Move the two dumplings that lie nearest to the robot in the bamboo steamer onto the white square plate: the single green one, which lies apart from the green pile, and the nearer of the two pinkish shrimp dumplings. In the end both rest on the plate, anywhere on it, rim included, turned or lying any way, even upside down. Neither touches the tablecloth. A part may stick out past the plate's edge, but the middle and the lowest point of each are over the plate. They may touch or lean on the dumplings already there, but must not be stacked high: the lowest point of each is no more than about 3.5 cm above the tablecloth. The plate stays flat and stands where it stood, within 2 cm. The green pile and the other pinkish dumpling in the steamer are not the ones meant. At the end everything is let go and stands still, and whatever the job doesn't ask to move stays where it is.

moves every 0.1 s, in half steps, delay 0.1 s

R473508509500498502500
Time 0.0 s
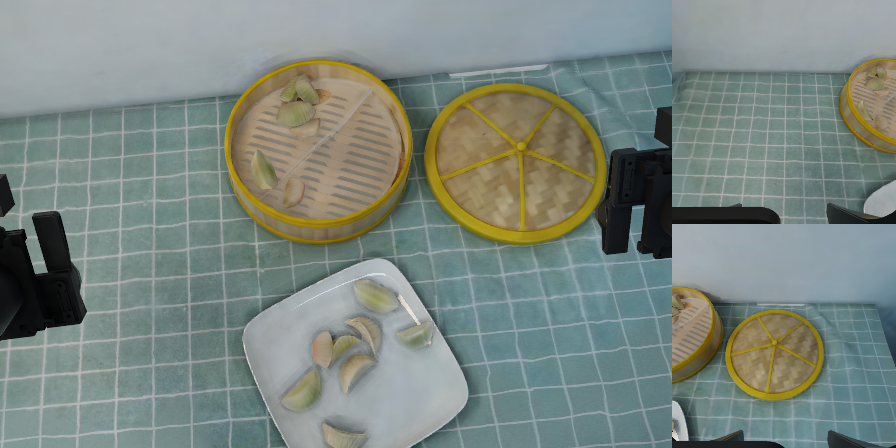C566 R575665327492565575599499512073 L428663307492568573599499513073

R445518517497496506500
R423530523495494507500
R445534519491498505500
R445536519491500505494
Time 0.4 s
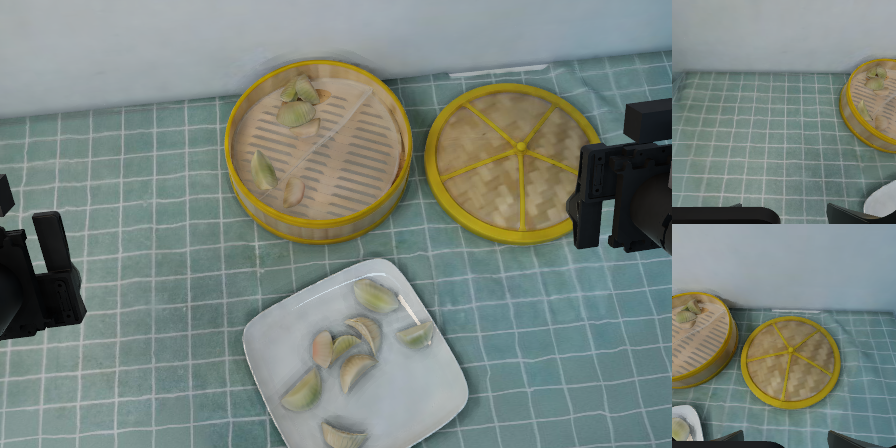C566 R567666329486564576599502516073 L428663307492568573599499513073

R441534523493500505494
R424538527493498505500
R445534517494500503500
R445532519493500505500
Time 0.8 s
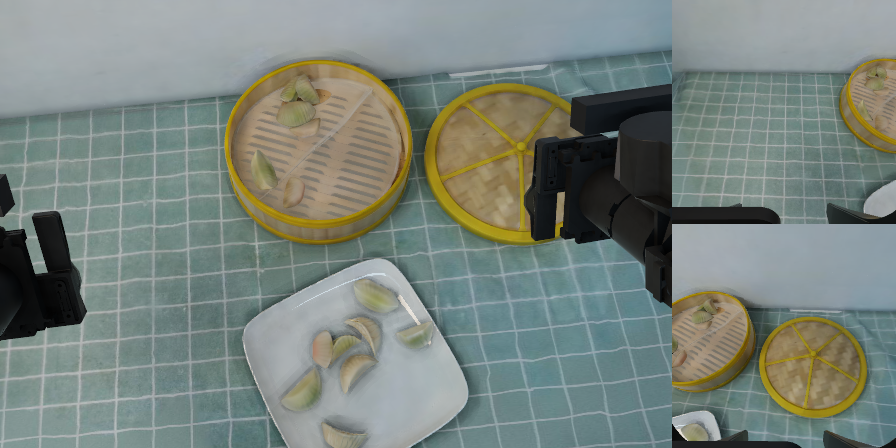C566 R556670332482565574598505519065 L428663307492568573599499513073

R441530523495500505500
R424536527493496505500
R443536517492498503500
R443536517494498503495
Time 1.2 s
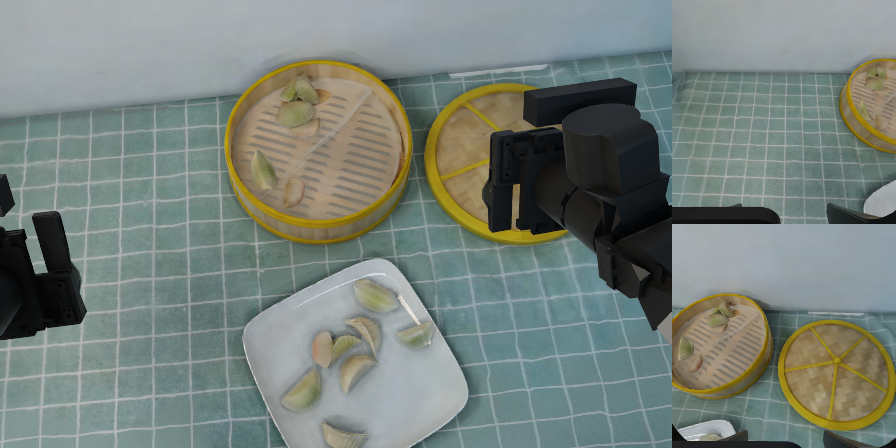C566 R546673336478565573597509522065 L428663307492568573599499513073

R437532522495498505495
R420536526495496507500
R441536517492498503500
R443540517492498503500
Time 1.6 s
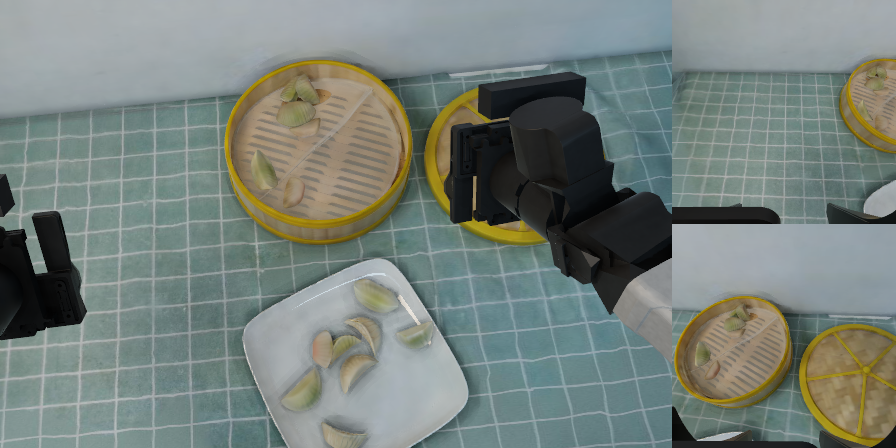C566 R535676339474564572596512524058 L428663307492568573599499513073

R437536522494498503500
R420538526493496505500
R440538515494498503500
R442540515494498503495
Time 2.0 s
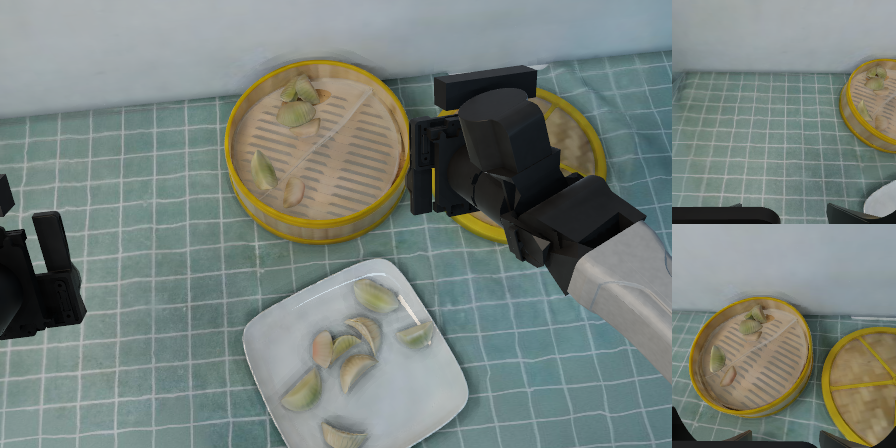C566 R525680343470564570595516526058 L428663307492568573599499513073

R435538520494498503495
R420542526493496505500
R440542515494496503500
R442548513492496503500
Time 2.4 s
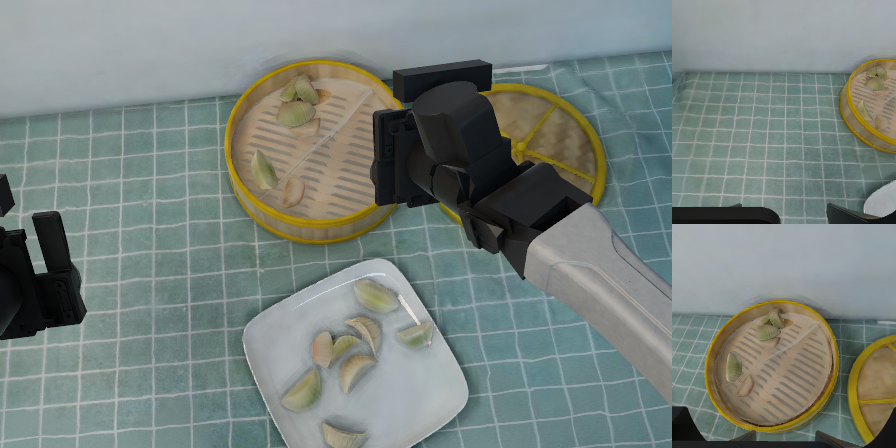C566 R515683347466564569594519528051 L428663307492568573599499513073

R435546518491494505500
R418548526493492507500
R436548512492494503500
R436554510489492505495
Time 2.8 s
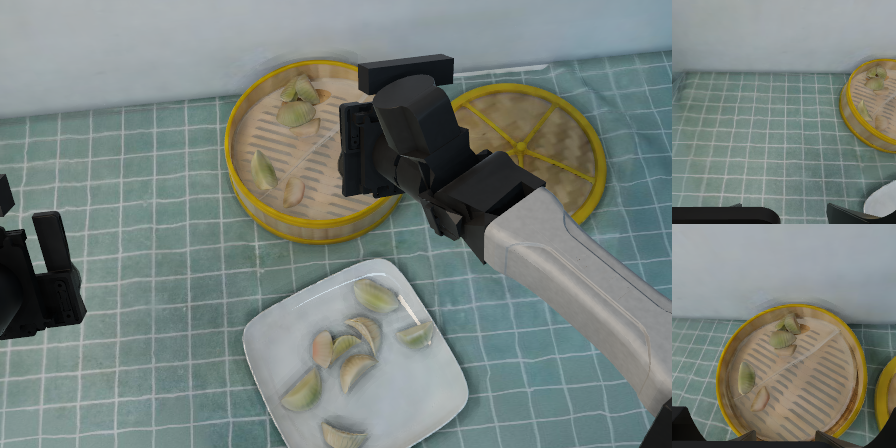C566 R505686351463563568593522530051 L428663307492568573599499513073

R432556516491492507495
R425558519491490507500
R438558508489490505500
R449560506490490503500
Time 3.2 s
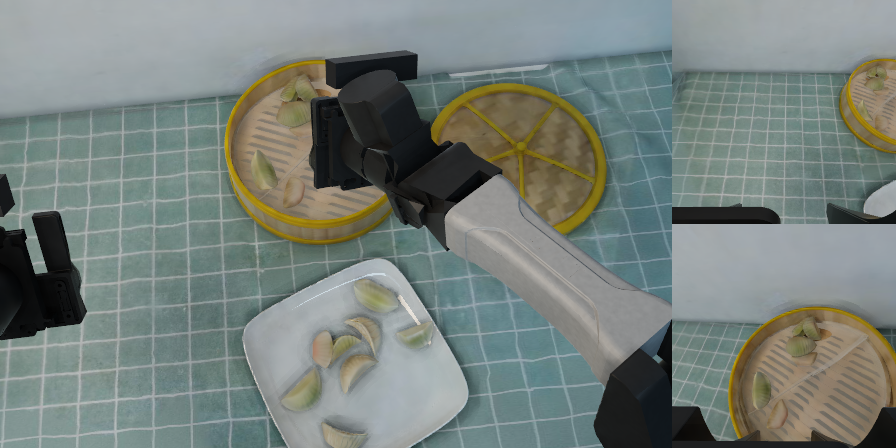C566 R496691355459562567591526532044 L428663307492568573599499513073

R457556507492492503500
R461552509494494503500
R465554504492494503500
R468554500492492501500
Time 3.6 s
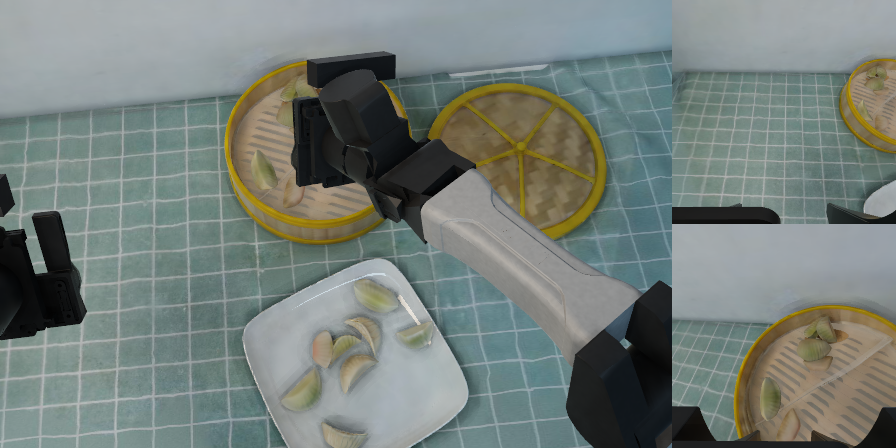C566 R491695358456562566590528533044 L428663307492568573599499513073

R472550499492492501500
R472546499492494501500
R474544497492494501500
R474546497492494501500
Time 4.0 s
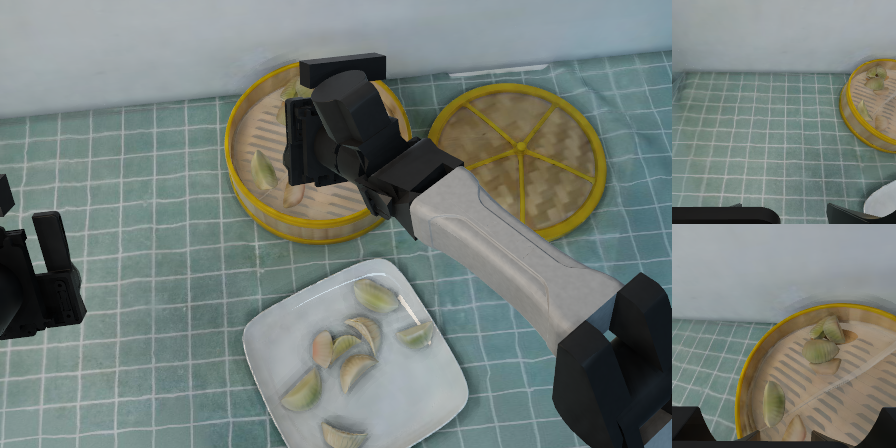C566 R488697360455561565589530534044 L428663307492568573599499513073

R474548497492494499500
R478546495492494499500
R483542492492494497500
R487538490492496497500
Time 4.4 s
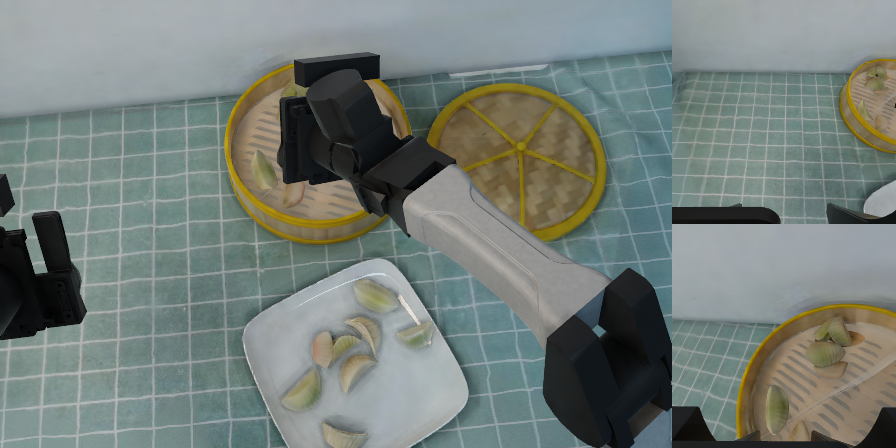C566 R486699361453561564589531535044 L428663307492568573599499513073

R487534490494496497500
R489536489492496497500
R489538489492496497500
R491534491492496497500
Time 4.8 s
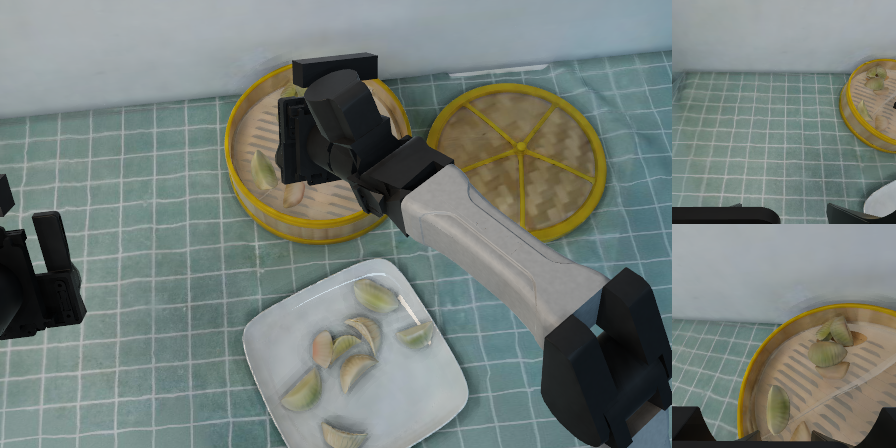C566 R486700361453561563588531535044 L428663307492568573599499513073

R495524491494498499500
R499510496
hold
hold
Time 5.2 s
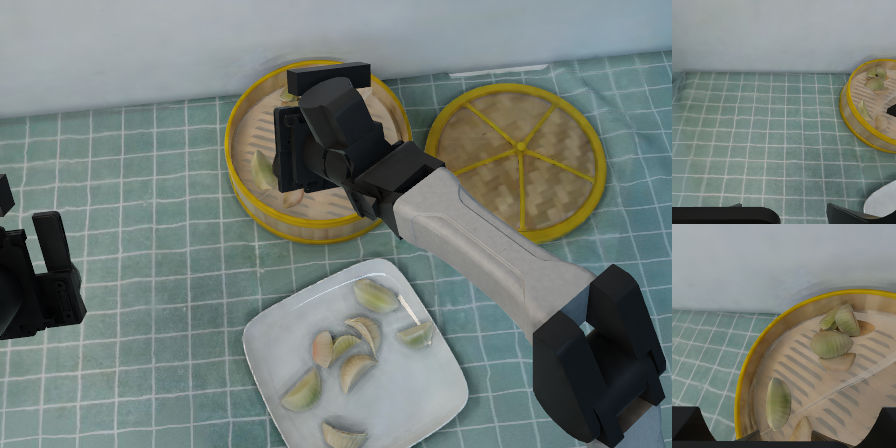C566 R485704360453564561588532535044 L428663307492568573599499513073

hold
R485518510504492500500
R469540522506486501500
R460556529506486501500
R467564524502488498500
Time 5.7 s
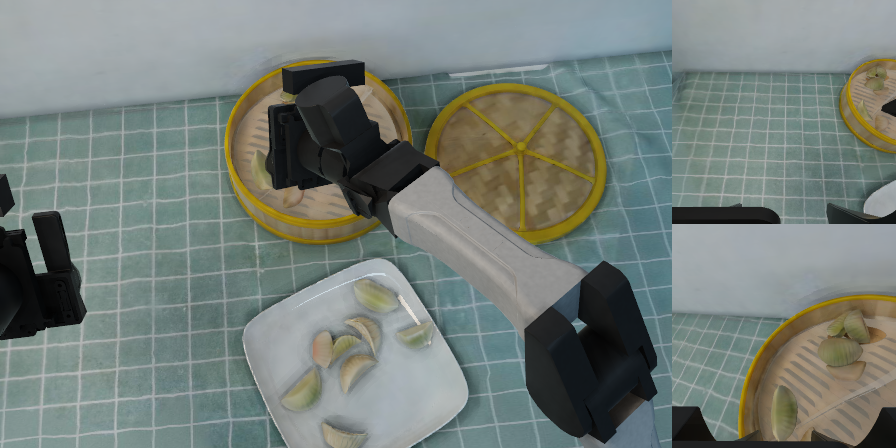C566 R481706362450561561586533538044 L428663307492568573599499513073

R476548517502492496500
R478526517504494499500
R477510519506496501500
R479508520506496501500
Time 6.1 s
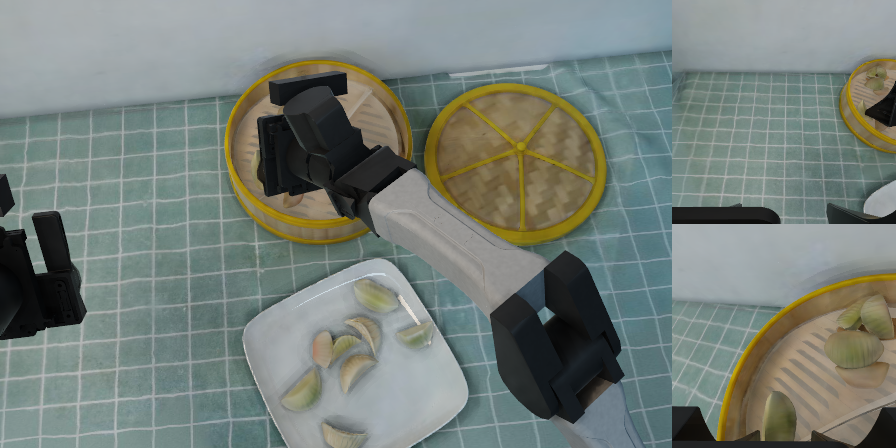C566 R478715364448563559585533540044 L428663307492568573599499513073

R484514514
R489522511
R491522507
R491522507
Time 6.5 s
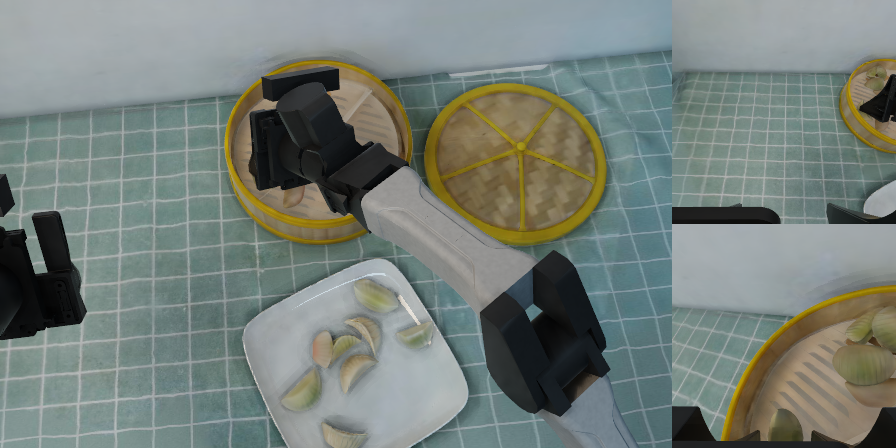C566 R475716367447561559585533541044 L428663307492568573599499513073

R491520507
R491518507
R495514505
R498516502
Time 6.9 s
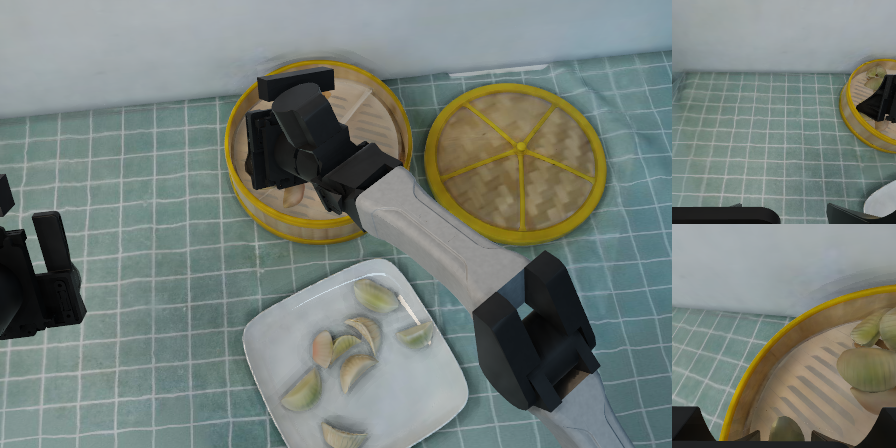C566 R473718368447560559585534542044 L428663307492568573599499513073

R500514500
R500514500
R500514500
R500514500
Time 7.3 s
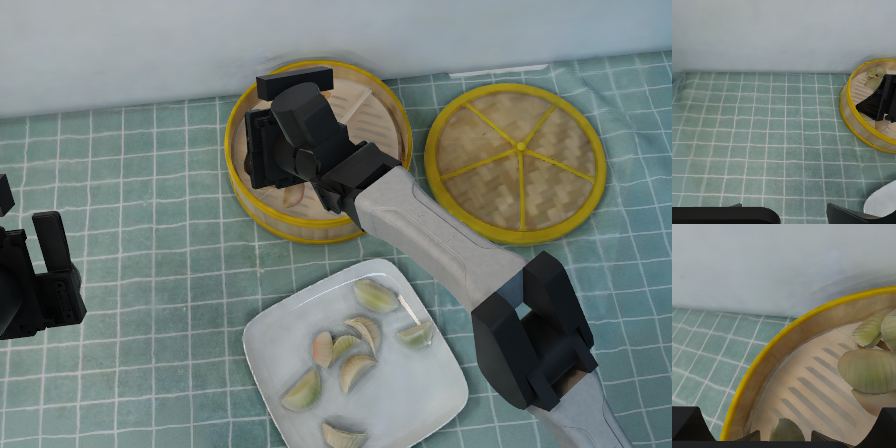C566 R473718368447560559584533542044 L428663307492568573599499513073

R502514498
R502512498
R502512498
R502512498
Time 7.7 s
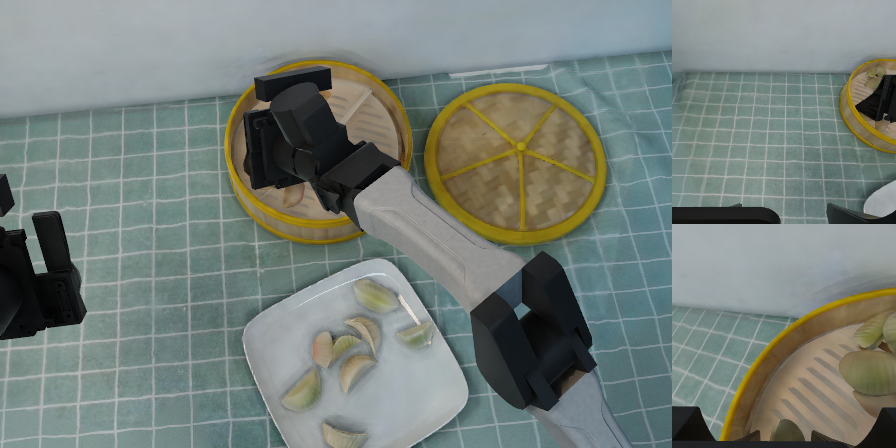C566 R473718368447560559584532543044 L428663307492568573599499513073

R502512498
R502512498
R502510498
R502510498
R502510500
R502510500
R502510500
R502510498
R502510498
R502510498
R502510498
R502508498
R502508498
R502508498
R502510498498500500496
R502510498
R502510498498500498495
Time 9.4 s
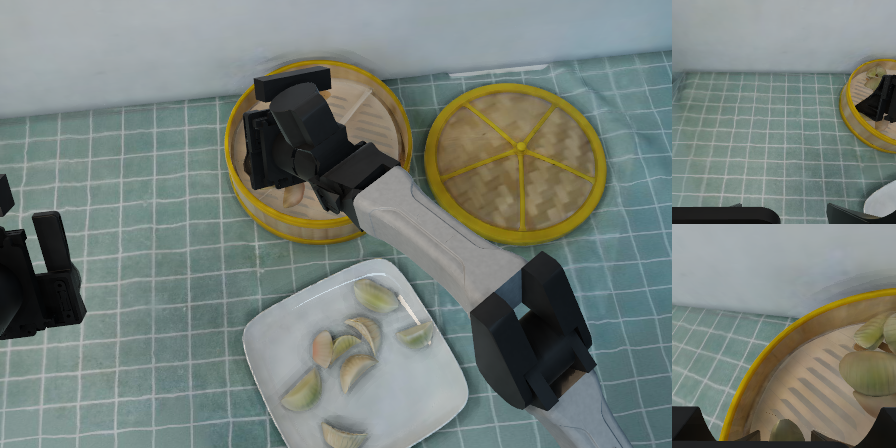C566 R473718369447560560585532543041 L428663307492568573599499513073

R500510496
R499508496498500500495
R499508496498500500495
R499508496498498500490
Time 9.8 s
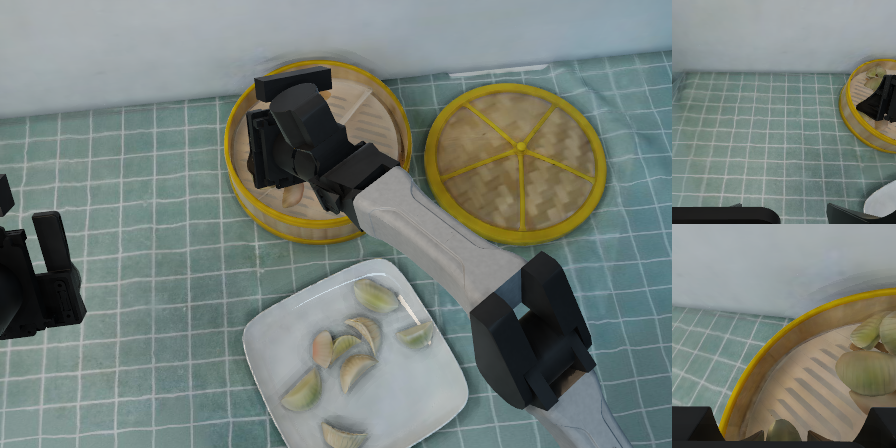C566 R474718369448560560585531542035 L428663307492568573599499513073

R497506494498498502490
R497506494498498502490
R501506494498498500490
R501504494498498500495
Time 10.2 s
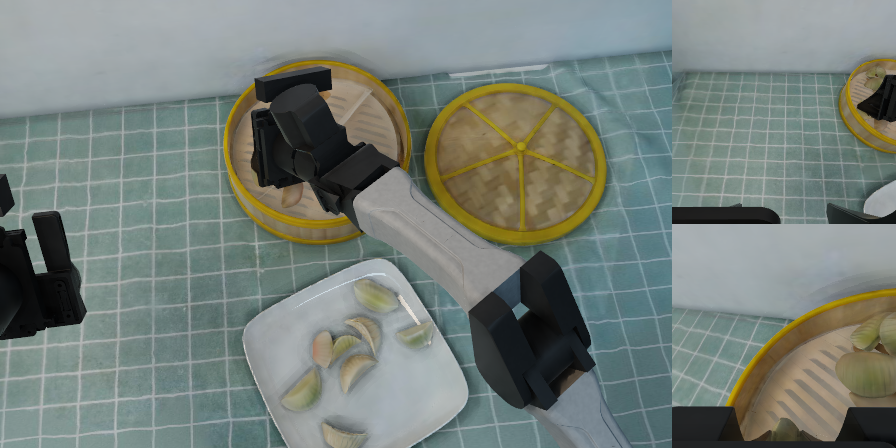C566 R473719369447560561585532542023 L428663307492568573599499513073

R501504494498498500490
R501504494498500498495
R501504494498500498495
R500484496500500500495
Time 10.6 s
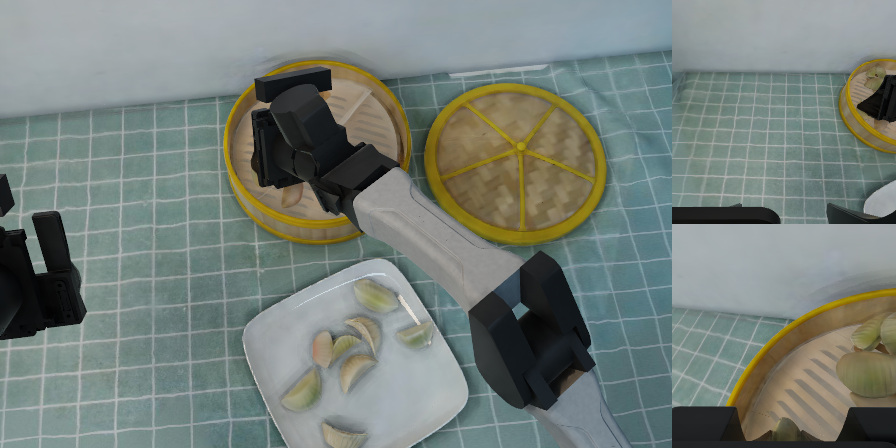C566 R473719369447560561585532543022 L428663307492568573599499513073

R498464498504500502505
R498430500507500507500
R496396500511500509500
R496362500516500514500
R496328501522500519500
R493330507524500519500
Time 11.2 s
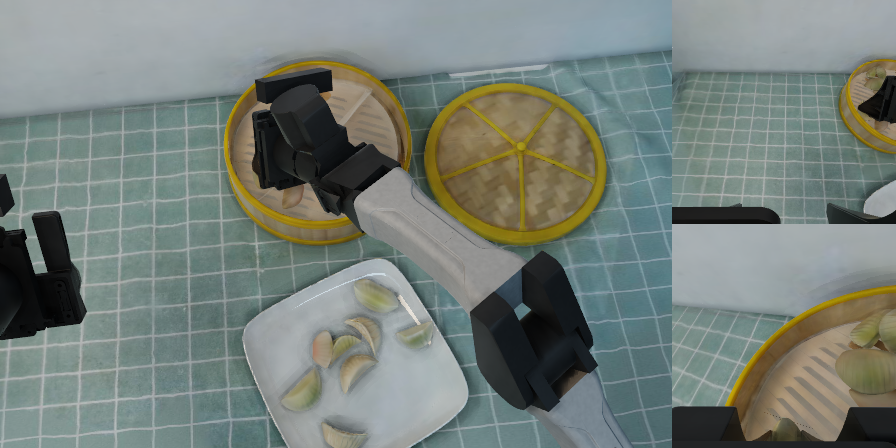C566 R474718368447561559585532542022 L428663307492568573599499513073

R492332513524500519500
R494336517524502519500
R494340519524502519500
R493338521526502519500
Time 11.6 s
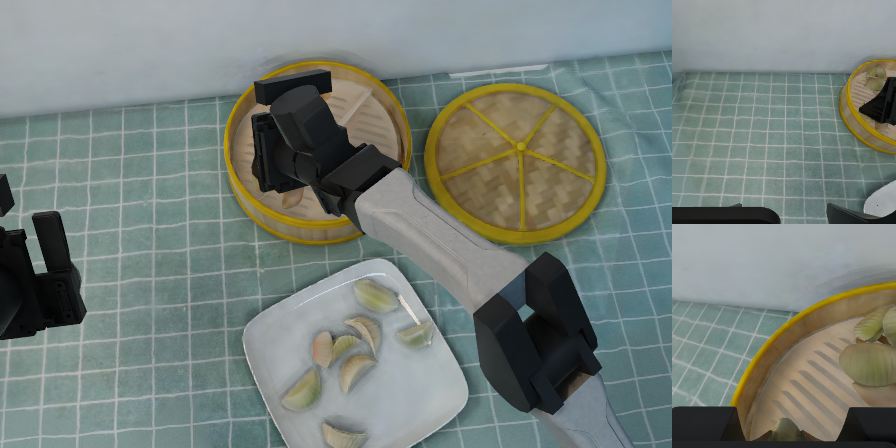C566 R474718366447562558584532543022 L428663307492568573599499513073

R493338521526502519500
R493344521526502519500
R494364519522502517500
R496396516519502512500
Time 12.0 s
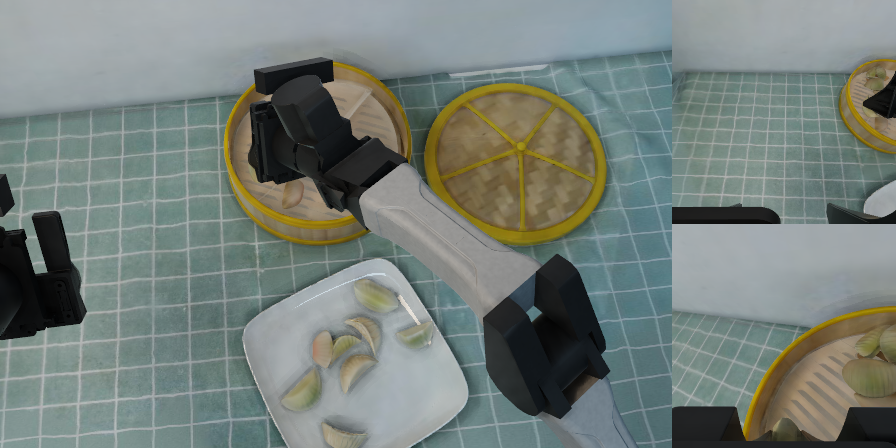C566 R473708367444557561583534545022 L428663307492568573599499513073

R499438512511502507500
R503478508
R505506507
R503514504
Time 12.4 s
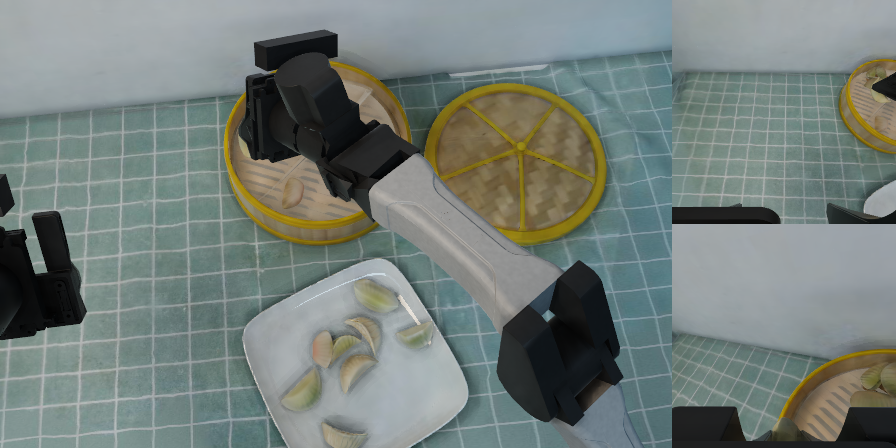C566 R472696369441549564581535547022 L428663307492568573599499513073

R504514502
R502514502
R502514500
R500514500
R502514500
R502512500
R500512500
R500512500
R517506476497502496500
R534500452493502493500
R551494430489504491500
R537468448497502496500
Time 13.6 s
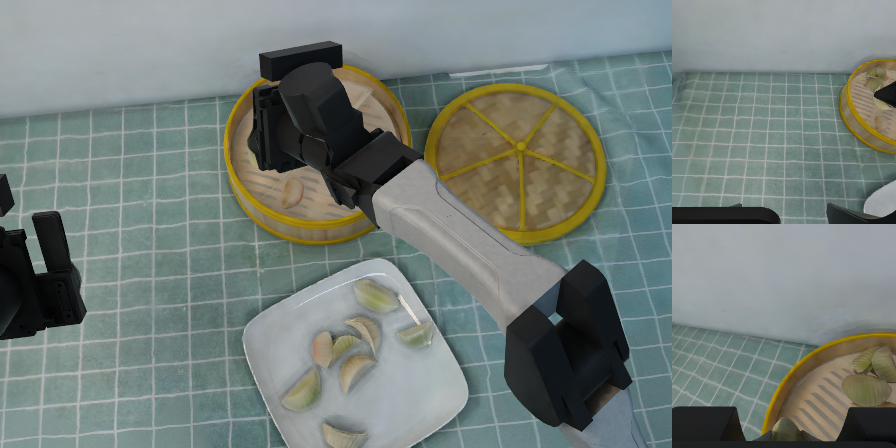C566 R475700365445554563583533545022 L428663307492568573599499513073

R533448446500502500500
R537450432498502498500
R545464417493502495500
R528474437494502497500
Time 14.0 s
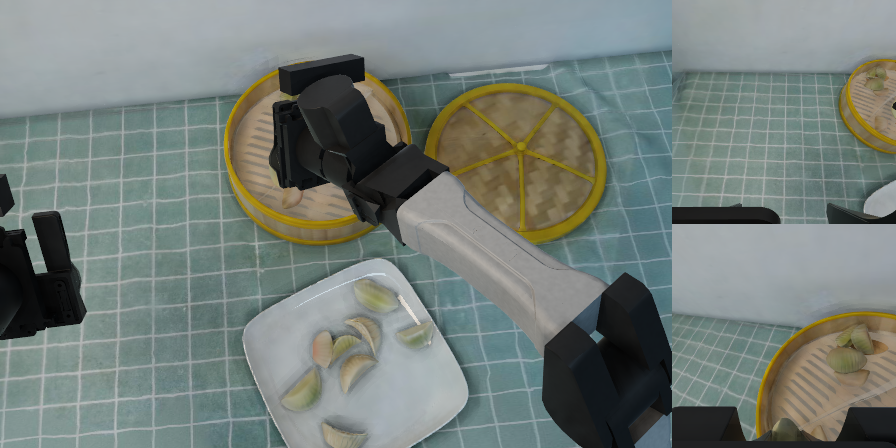C566 R482696357447558563585531543022 L428663307492568573599499513073

R532484436492502497500
R541496427491504495500
R551500414489504493500
R534492434493504495500
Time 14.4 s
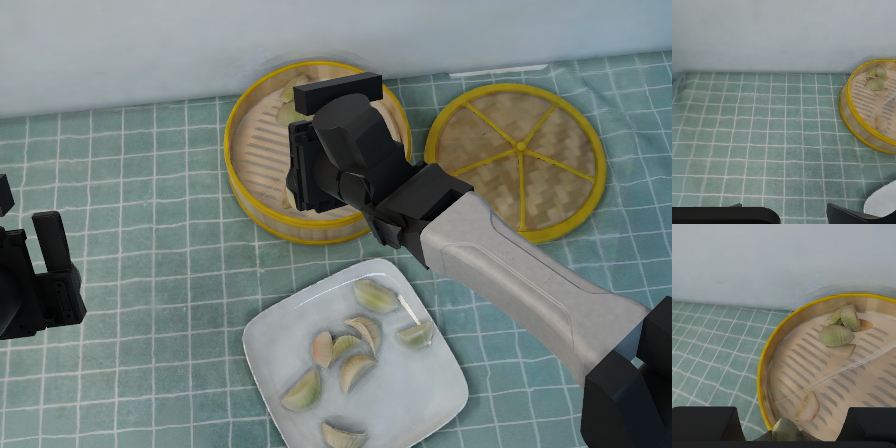C566 R489694348450562561586529541022 L428663307492568573599499513073

R534490434492504497500
R541500427492504497500
R553510414489506493500
R536506434491504495500
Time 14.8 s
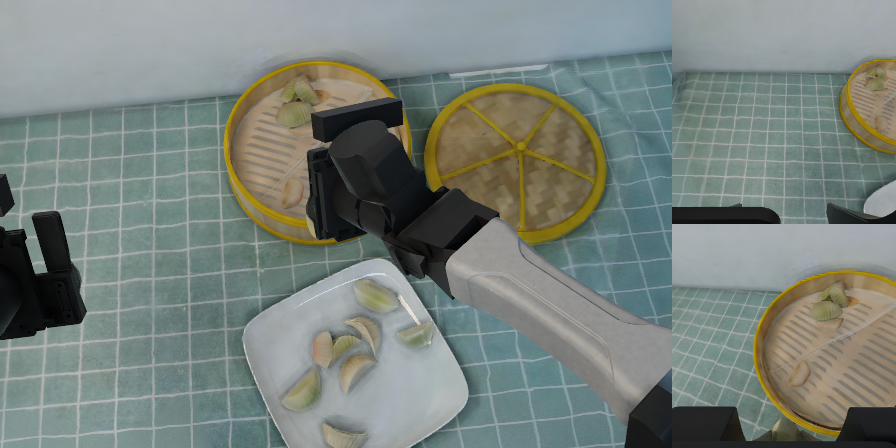C566 R495694338454566559588527539022 L428663307492568573599499513073

R534508436492504497500
R541516431492504497500
R553524416489506495500
R534514438492504497500
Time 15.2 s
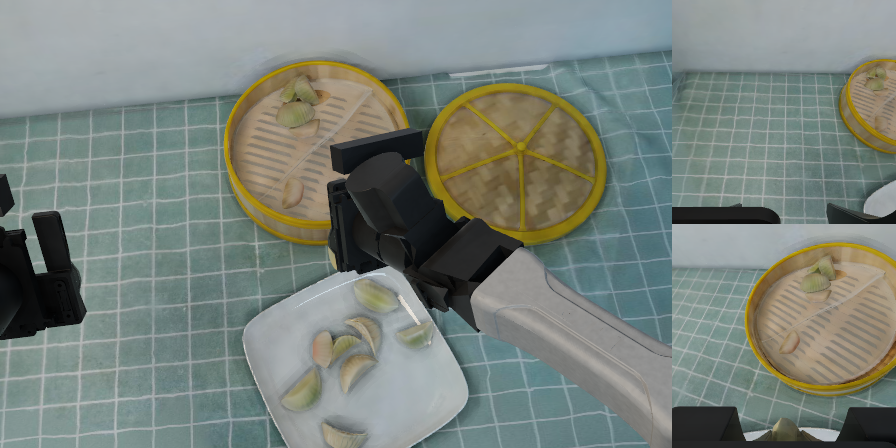C566 R501696329457570557590525537022 L428663307492568573599499513073

R534516438492504497500
R541524431491504495500
R553536418489506493500
R538526436491504495500
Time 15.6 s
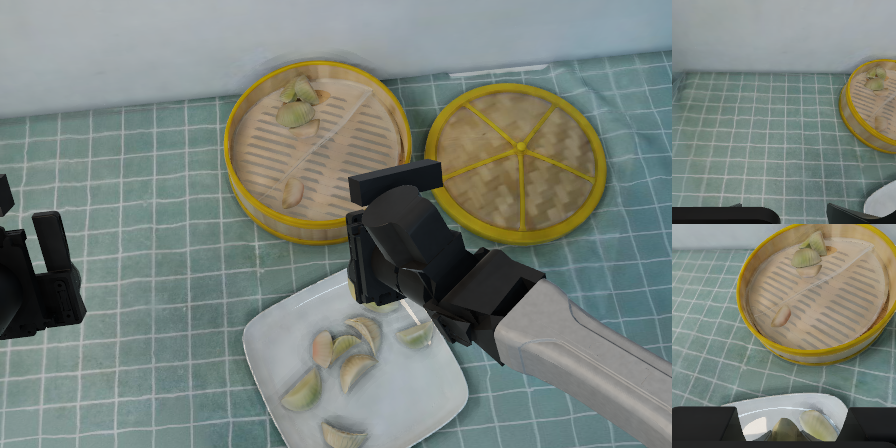C566 R507698320460573555591523535022 L428663307492568573599499513073

R538526438491504495500
R543530433491506495500
R553536418489506493500
R540528437491504495500
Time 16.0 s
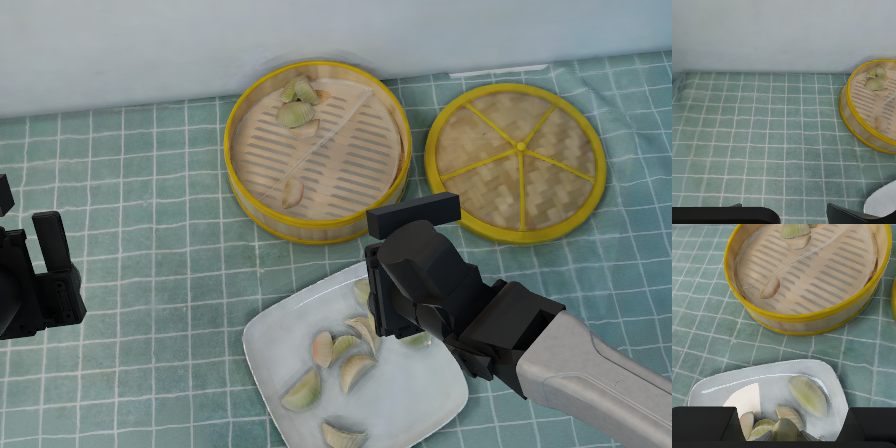C566 R513702311464577553592521533022 L428663307492568573599499513073

R537536442492506497500
R540548440493506495500
R543558433491506495500
R530562451492504497500
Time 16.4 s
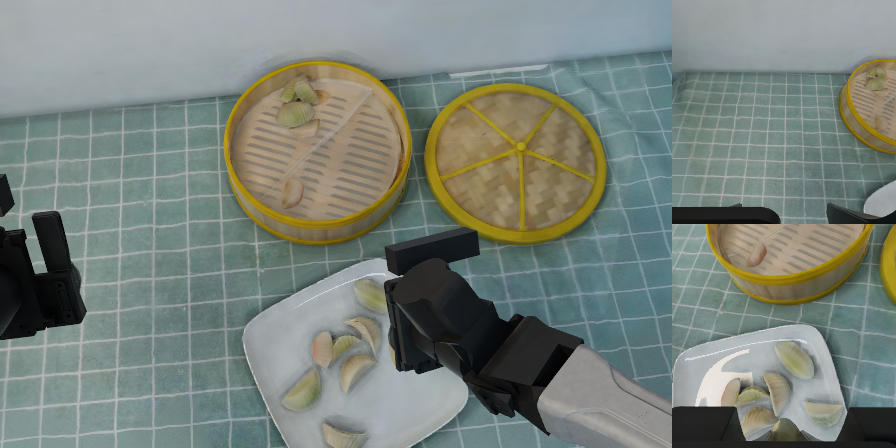C566 R519707302467580551593518531022 L428663307492568573599499513073

R518558472
R513556479
R513554479
R515556478495502495500
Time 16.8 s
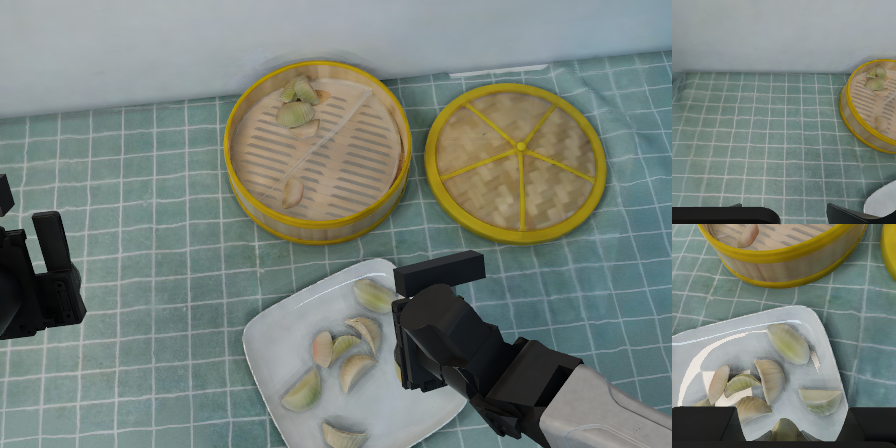C566 R520713300467579552593520530022 L428663307492568573599499513073

R515554478493502495500
R515550478493502495500
R515548478493502495500
R513546479493502495500
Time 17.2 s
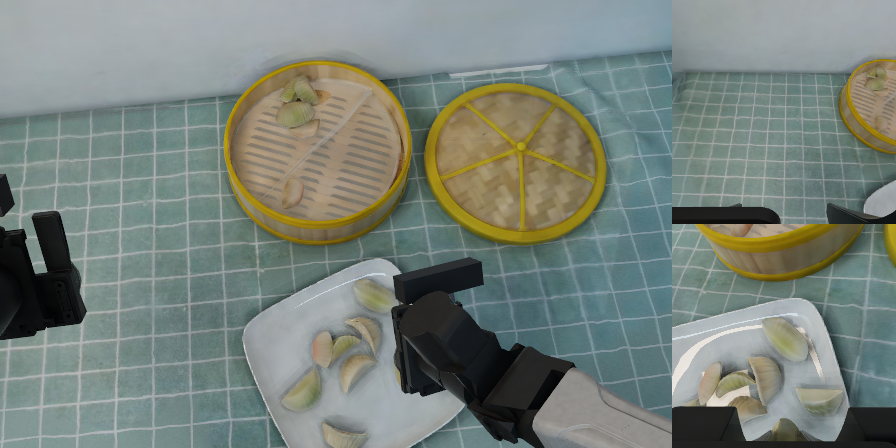C566 R521717300467579552593519530022 L428663307492568573599499513073

R515548480493502495500
R515544480493502495500
R515538478493500495500
R515532478492500497500
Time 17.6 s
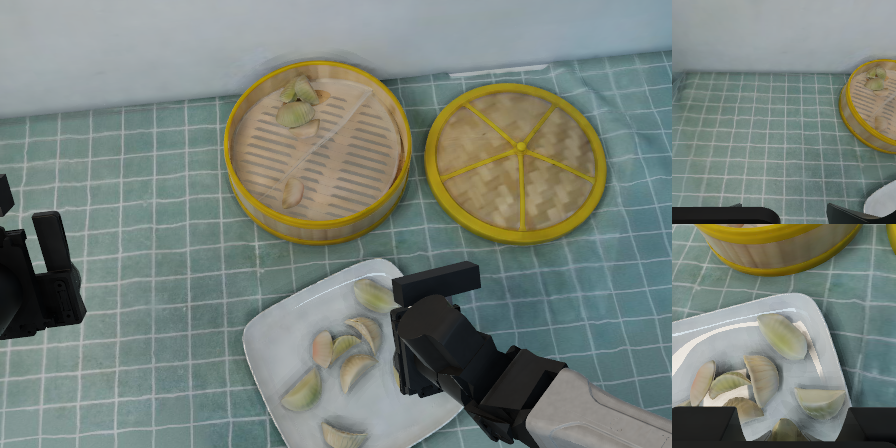C566 R521720300467579552593519530022 L428663307492568573599499513073

R513528479494500497500
R513528477494502497500
R513526479492502497500
R513526479492500497500
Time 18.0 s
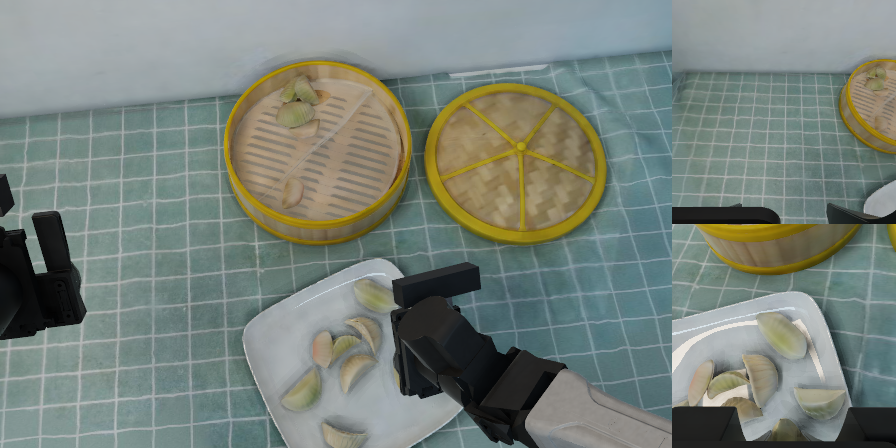C566 R521721300467579552593519530022 L428663307492568573599499513073

R510520483494500497500
R506514487
R501506492
R498502498
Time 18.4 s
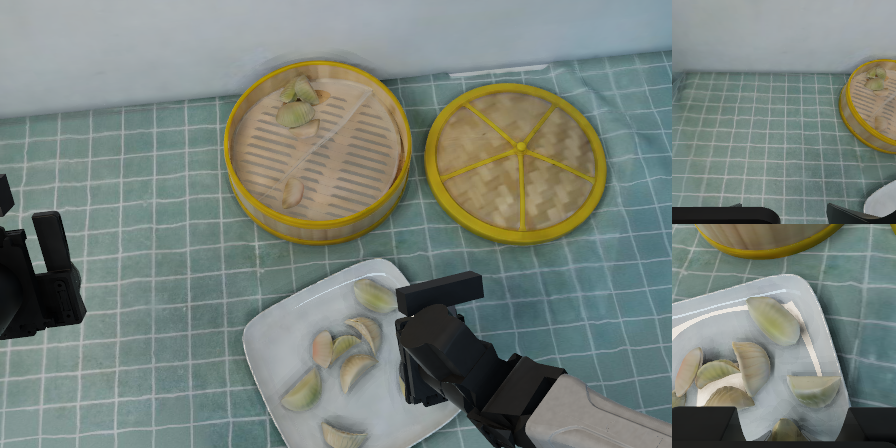C566 R523723298469581550594518529022 L428663307492568573599499513073

hold
hold
R500500500500500500523
R500500500500500500523
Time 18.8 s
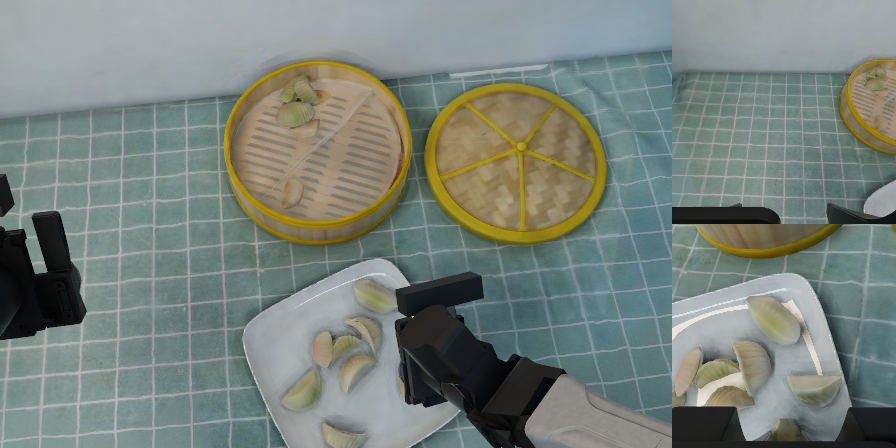C566 R522724297469581550594518529026 L428663307492568573599499513073

R500500500500500500515
hold
hold
hold
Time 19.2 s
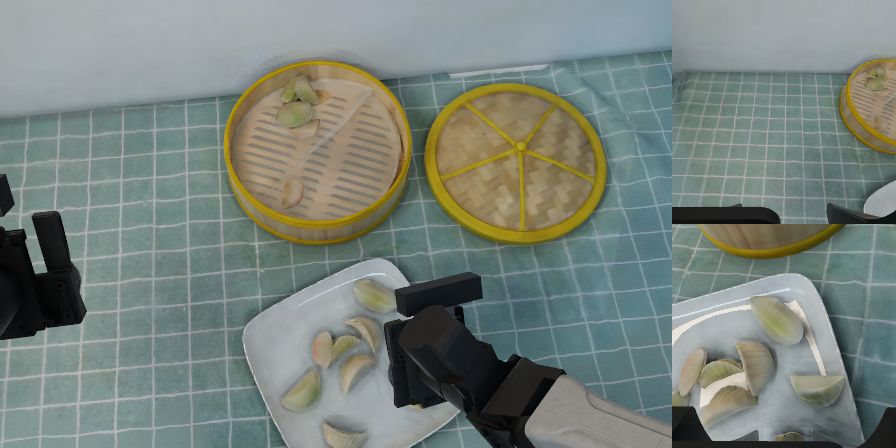C566 R522723297468581550594519529047 L428663307492568573599499513073

R500488502504500502500 L522512517498502500495
R497474506505500505500 L544524532496504500495
R495462507509500509500 L563538546492506499500
R495462507509500509500 L544540536490502499500
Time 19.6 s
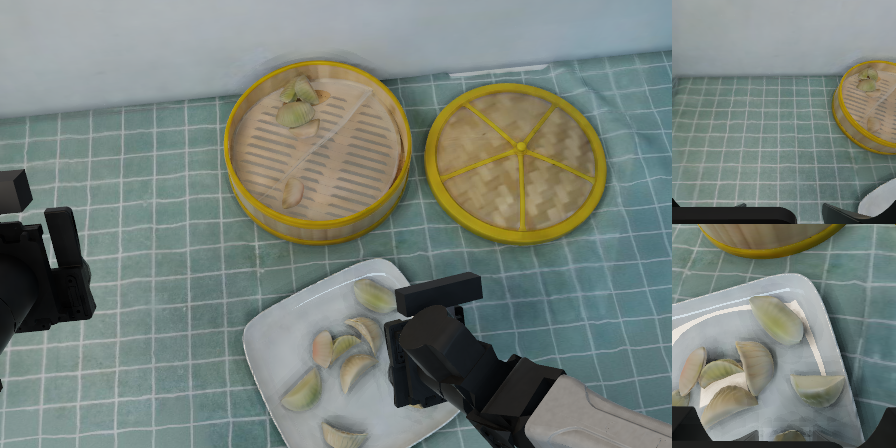C566 R522723297468580550594519529047 L433664309494568573600499509067

R493442509512500514500 L542538537490500499496
R491430511516500516500 L547530542494498499500
R489418511520500521500 L562534552492502499500
R493434509516500516500 L545528540494500497500
